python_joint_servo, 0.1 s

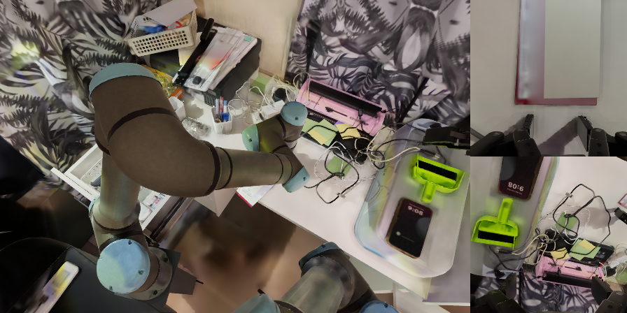R joints 44 -127 111 -95 -69 -40, 373 -362 416, 49 2 -87, 2 100 3, 87. L joints 41 -63 106 -134 -90 -19, 477 -42 10, 0 1 -100, 49 87 1, 54. Camera -10 20 873, 49 11 -87, 22 -98 0
right.servo_j([0.773, -2.222, 1.939, -1.660, -1.210, -0.691])
right.gripper.move(0.087)
left.servo_j([0.713, -1.107, 1.858, -2.331, -1.579, -0.333])
left.gripper.move(0.054)

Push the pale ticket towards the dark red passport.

left.servo_j([0.703, -1.123, 1.882, -2.339, -1.579, -0.350])
